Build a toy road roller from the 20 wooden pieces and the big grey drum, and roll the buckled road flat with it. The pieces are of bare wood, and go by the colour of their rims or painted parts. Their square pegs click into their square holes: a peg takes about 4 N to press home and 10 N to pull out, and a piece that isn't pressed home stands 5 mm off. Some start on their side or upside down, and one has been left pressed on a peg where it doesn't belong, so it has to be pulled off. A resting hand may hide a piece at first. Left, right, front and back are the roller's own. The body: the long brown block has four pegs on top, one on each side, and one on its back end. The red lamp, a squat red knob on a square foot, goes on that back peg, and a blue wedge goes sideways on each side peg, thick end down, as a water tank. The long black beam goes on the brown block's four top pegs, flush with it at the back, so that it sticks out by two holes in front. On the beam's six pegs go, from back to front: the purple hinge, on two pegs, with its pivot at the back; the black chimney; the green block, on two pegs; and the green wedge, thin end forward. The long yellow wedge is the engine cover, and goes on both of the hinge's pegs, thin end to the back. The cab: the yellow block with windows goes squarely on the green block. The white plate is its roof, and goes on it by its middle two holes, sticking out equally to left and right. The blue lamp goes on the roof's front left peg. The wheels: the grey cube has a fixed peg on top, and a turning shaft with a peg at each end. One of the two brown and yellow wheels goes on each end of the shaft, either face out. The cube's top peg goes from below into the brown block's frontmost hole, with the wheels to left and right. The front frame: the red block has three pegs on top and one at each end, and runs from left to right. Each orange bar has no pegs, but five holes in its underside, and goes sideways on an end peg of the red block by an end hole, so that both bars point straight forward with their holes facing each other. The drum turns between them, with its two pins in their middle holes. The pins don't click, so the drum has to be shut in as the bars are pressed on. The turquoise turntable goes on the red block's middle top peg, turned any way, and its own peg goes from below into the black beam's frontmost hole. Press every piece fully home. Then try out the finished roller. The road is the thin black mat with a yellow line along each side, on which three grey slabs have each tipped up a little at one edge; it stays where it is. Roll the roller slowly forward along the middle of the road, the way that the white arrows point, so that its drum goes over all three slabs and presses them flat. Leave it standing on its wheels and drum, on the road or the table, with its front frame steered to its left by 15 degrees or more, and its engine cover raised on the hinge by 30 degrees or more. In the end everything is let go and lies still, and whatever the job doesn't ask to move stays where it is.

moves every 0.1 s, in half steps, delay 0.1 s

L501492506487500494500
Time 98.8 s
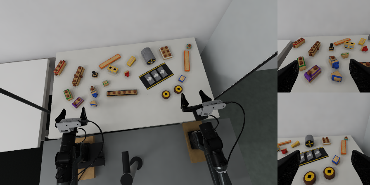C567 R561675325479513597598508520094 L417683304490523597599499510094

L505486511474500485500
L506476520464500481500
L508462527466500480500
L508464534466498482500
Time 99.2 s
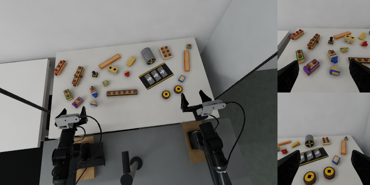C567 R561675325479513597598508520094 L417683305491539592599494512094

L506468538465498484500
L506476545464498486500
L509480549464498486500
L511486553463496483488
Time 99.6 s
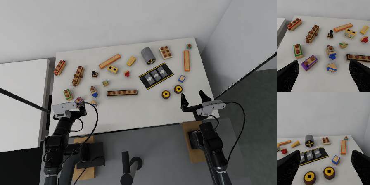C567 R561675325479513597598508520094 L417680311493560580598490516094

L511490555463494483488
L512498558462494485485
L512502558464492486490
L512510558463492487486
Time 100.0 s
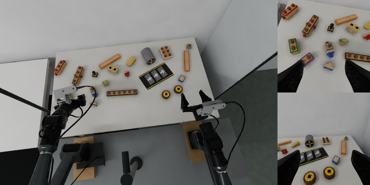C567 R561675325479513597598508520094 L418681319496575566597486522076

L512516558462492489491
L511524555461492491487
L512528554462492492490
L512534551462492492492
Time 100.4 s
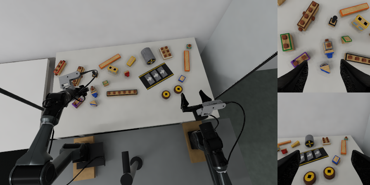C567 R561675325479513597598508520094 L419687330498588547594486530058

L513540549461490494500
L514542540461490494500
L516540534463490495500
L515536524466492497500
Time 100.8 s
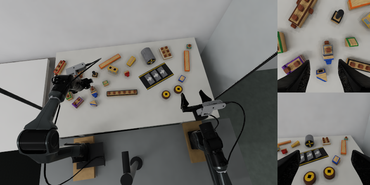C567 R561675325479513597598508520094 L420697340500596528592490537053

L514528514471494497500
L513518506475494498500
L512508501479496498500
L511500495483496501500
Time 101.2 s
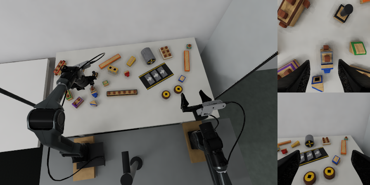C567 R561675325479513597598508520094 L421707346500599512591495542053

L511492491486496500500
L510486488486496500500
L509482487488498499500
L509482487488498499500
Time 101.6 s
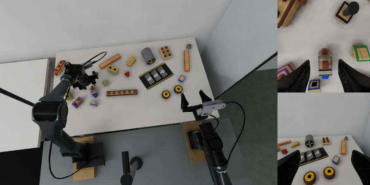C567 R561675325479513597598508520094 L422711347500600507590497544053

L509482487488498499500
L510478485488498499500
L509472482490498501500
L509466479493500500500
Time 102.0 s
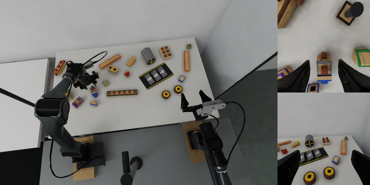C567 R561675325479513597598508520094 L422714349500600504589498545053

L509464479494500501500
L508462481
L506462480
L503466481
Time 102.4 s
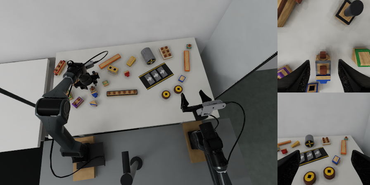C567 R561675325479513597598508520094 L423714349500600503589498545053

L501474484
L501486488
L500494493
L501498496
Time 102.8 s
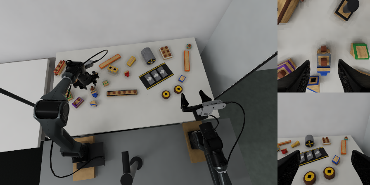C567 R561675325479513597598508520094 L423710347500600502589499545053

hold
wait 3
L501524498
L502540497498502499500
L503548495
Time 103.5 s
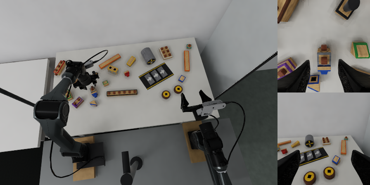C567 R561675325479513597598508520094 L423710346500600501589499545053

L502550497
L503548499
L503544499
L501540498
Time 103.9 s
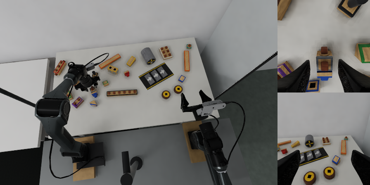C567 R561675325479513597598508520094 L423716346500600501589499545053

L501532498
L501530498
L501530498
L501532498
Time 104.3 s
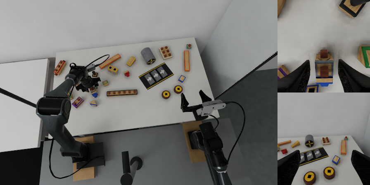C567 R561675325479513597598508520094 L423719346500600501590499545053

L499528497
L502522497
L501520496
L501518496
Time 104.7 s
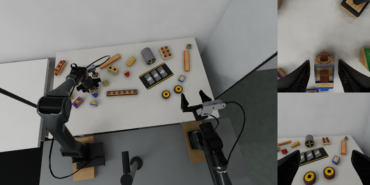C567 R561675325479513597598508520094 L423721346500600501590499544053

L501516496
L501516496
L501516496
L501512498497500501460
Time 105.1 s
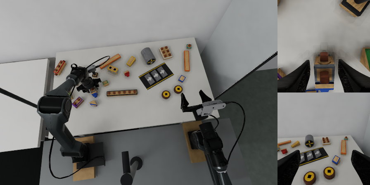C567 R561675325479513597598508520094 L423722346500600501590499544053

L501508498498500499460
L500502500500500500463
L500500500500500500470
L500500500500500500470
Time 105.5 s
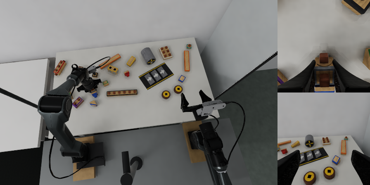C567 R561675325479513597598508520094 L423723346500600500590500544031

L500500500500500500470
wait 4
R503504502492502509500 L508472503501500498490
R507508504484506521500 L517442504504498498490
R508508506483506522500 L518436505
R508504506482508524500 L539436516510494492490
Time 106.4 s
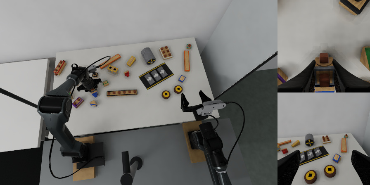C567 R562677325479517596597516518094 L425719346500600501590499544031

R508502506480508523500 L560444525515492488490
R507504507479508525500 L577448532517488485490
R504502505483504518500 L557458526514490490490
R504504505485504519500 L558460524515490488490
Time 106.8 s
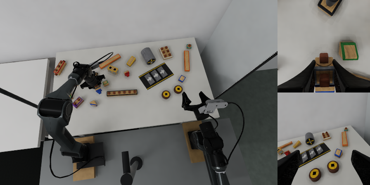C567 R563678325480523595595528513094 L434713349505600507588492547031

R504504505484506521500 L567458525516490487490
R504506505480506523500 L582454532519488482490
R502502504485504516500 L562458529517490485490
R501502503483504518500 L563456527518490483490
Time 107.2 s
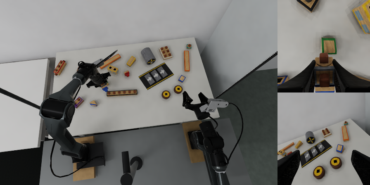C567 R564679325480528594592538508094 L443711351509599511586486549031

R501504503482506519500 L571454527518488481490
R499506504480506523500 L586448530520488477490
R499504504486504517500 L564454526518490483490
R498502503486504517500 L566452524518490481490
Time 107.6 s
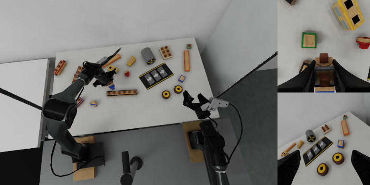C567 R564680325479533592588548502094 L453708353516597517582478552031

R498502503482506519500 L574446522517490478490
R498504503480506523500 L589440525519488474490
R496504502485504516500 L568446521519490479490
R494504501486504517500 L569446519517490478490
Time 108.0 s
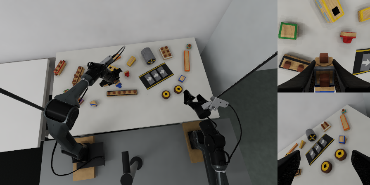C567 R564680325478538590582557496094 L463705354522595522578469554031

R494504501484504521500 L574442518517490475490
R492504502480504523500 L590438516517488471490
R492502502485502516500 L568444516517490475490
R490502501483502518491 L569440515515490474490
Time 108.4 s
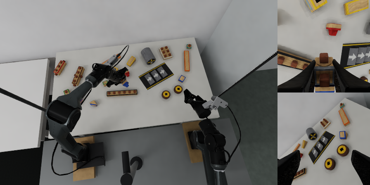C567 R563681325477541588576564490094 L474702354529592526573461556031

R490504501484502521491 L576436512516488472490
R487504501481504526495 L592430510516488468490
R486504500480504527493 L598424505516488465490
R484502499480502527493 L599422503515486462490
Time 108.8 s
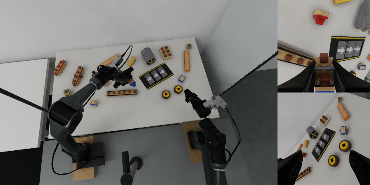C567 R562681325474545586568571483084 L485699353537588529566453558031

R482502498478502529500 L597420502514486461490
R479502498478502529493 L597418499512486460490
R479500498478502529494 L596416496510486459490
R477500499478502529500 L594414495511486457490
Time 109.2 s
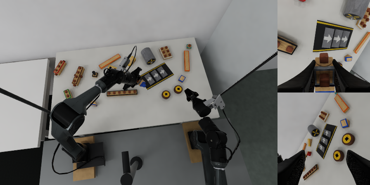C567 R560681325470548582556579475075 L499695350547582532556444561031

R475500498478500529493 L593412490510486456490
R473498497478500529493 L591410488509486458490
R473498497478500529500 L589410485507484457490
R471496497480500530493 L586406482505484456490
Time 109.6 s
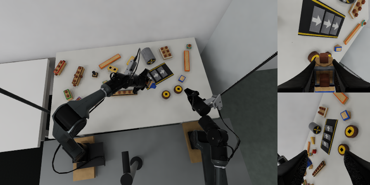C567 R558680325465550579543584466068 L512690345557575533544438565031

R471496497479500532494 L585402480504484454490
R468494498480498530500 L583400480502486453490
R462490496477498535493 L558410493505488463490
R457486496475496538493 L533420508509490472490
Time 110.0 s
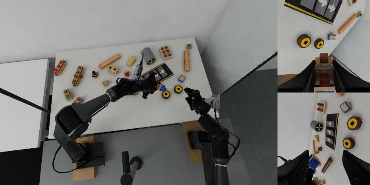C567 R556679325460550576528586458060 L524685339566568534531435570031

R453482495474496543493 L517430518512490479490
R452480497474494543500 L513432520512492482490
R452476497476494544500 L511434519512492482490
R452474497477492542500 L511434519514494483490
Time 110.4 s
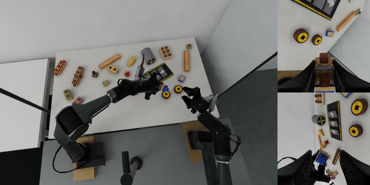C567 R551675326450548572507585447053 L526683339568565535527434571031

R452472497478492541500 L509444515512494486490
R452470497479490539500 L506462509507496490490
R450470496481490540500 L502480504503498495490
R448472495483488537500 L501494503
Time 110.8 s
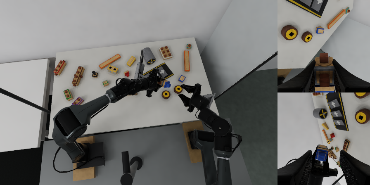C567 R547671327442544569490580441053 L527676341570559539521430568031

R454476494485486531500 L500500500
R456482495486486524500
R456486495490486519500
R456488497491486518500
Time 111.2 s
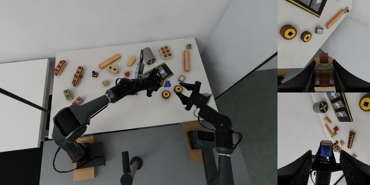C567 R544669328437541566482575436053 L527676341571559540521429568031

R465488498495488516500
R467492500497490512500
R464494500499490509500
R464496500497490508500
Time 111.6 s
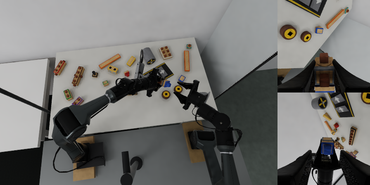C567 R542668329435539565479574435053 L527676341571559540521429568031

R472502498496490507500
R478506493495490504500
R479506491496490502500
R481504490496490502500
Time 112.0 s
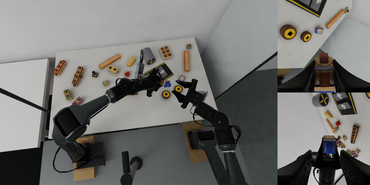C567 R540667330434537565478573436053 L527676341571559540521429568031

R482504491495490504500
R481506490495490504500
R482506488496490502500
R485504490497492501500
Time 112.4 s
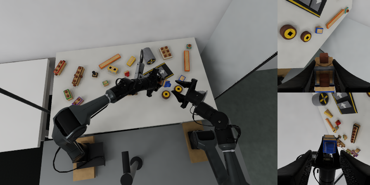C567 R540667330433537565478573435053 L527676341571559540521429568031

R490504493497494501500
R493502496
R497500498
hold
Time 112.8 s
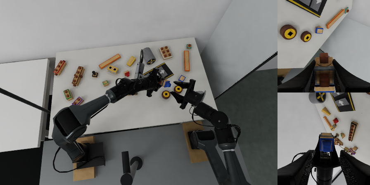C567 R538668329431538562480572434053 L527676341571559540521429568031

hold
hold
R490508512498502499500
R478516522496504499500
R478516529497508501500
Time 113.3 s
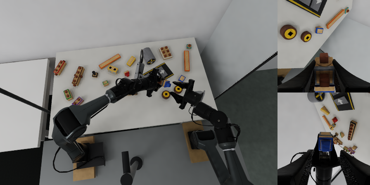C567 R536668329430538560481571432053 L527676341571559540521430568031

R488512533500510500500
R493510529504508498500
R493506524505506496500
R494504520507504497500
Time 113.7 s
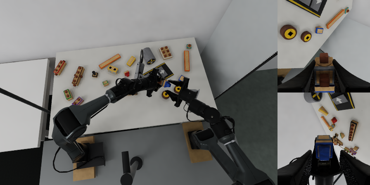C567 R532672332431540560479569430053 L527676341571559540521430568031

R498500518507504497500
R501498517507504497500
R499498516507504497500
R497498515507502497500
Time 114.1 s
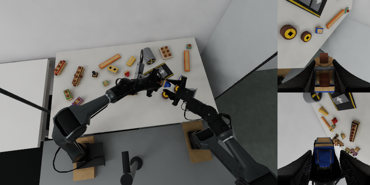C567 R530673334431540561478568430053 L527676341571559540521430568031

R500496514508502496500
R502496511508502496500
R504494508508502496500
R504492505508502496500
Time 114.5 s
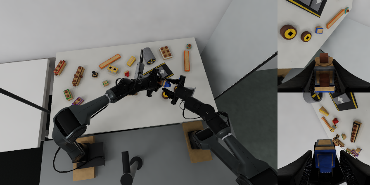C567 R529673336431539561477568431053 L527676341571559540521429568031

R505494503506500494500
R508494503505500496500
R506494502505500496460
R504496501505500496460
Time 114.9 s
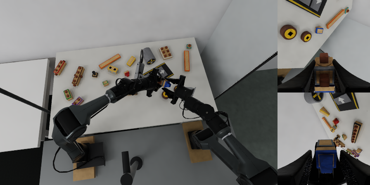C567 R529673336432539562477569431038 L527676341571559540521429568031

R500498500502498497463
R502498501501500498470
R502498501500500500470
R500498500500500500470
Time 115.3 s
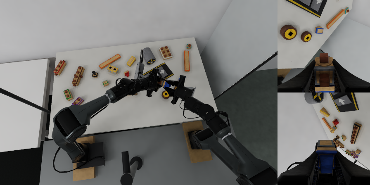C567 R529673336432540562479570432031 L527676341570559540521429568031

hold
hold
hold
hold
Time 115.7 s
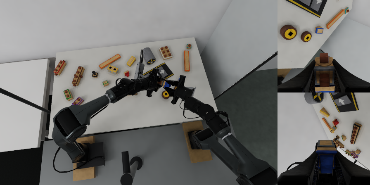C567 R529673336432540562479570431031 L527676341570559540521429568031

R503492502502502501490 L486512517499496502490
R505488503503502502490 L475520527498494503490
R507486504505504503490 L467526536498492506490
R507486504506504502490 L469528532498492506490
R507486504506504502490 L463534538497490505490
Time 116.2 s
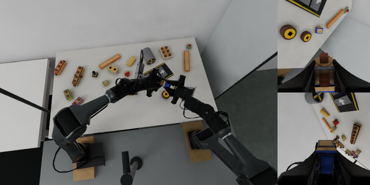C567 R529673336432540562479570432031 L527676341571559540521429568031

R508484506505504503490 L459538545496488507490
R508480506507504504490 L455540547497486508490
R508480506508504503490 L453544550496486509490
R508478506508506503490 L449546552496484509490
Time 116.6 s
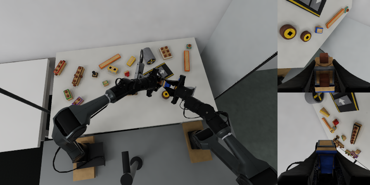C567 R529673336432540561479570432031 L527676341571558539521429567031

R510478507507506504490 L446550556496484509490
R510476507508506506490 L441552560495482511490
R510476507509504504490 L440554561495482511490
R510476507509506504490 L440554561493482510490
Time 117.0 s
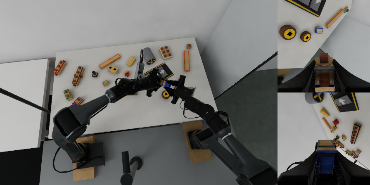C567 R530673336432540562479570432031 L527676341571558540521429567031

R511476505508506503490 L443552558495484511490
R506482502505504503490 L473536526494492506490
R502486501 L495522504
R500488500 L498520503
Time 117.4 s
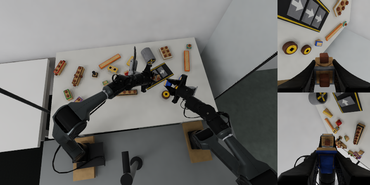C567 R531671337433538564477571434031 L519681349565561545518430569031

R500490500 L498520503
R500494500 L496518502
L496510502
L497506501
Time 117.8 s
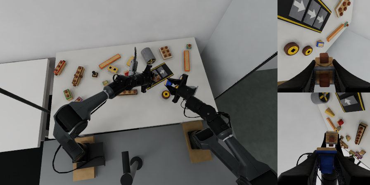C567 R531670337433536565476572435031 L519683349564563544519431570031

hold
hold
hold
hold
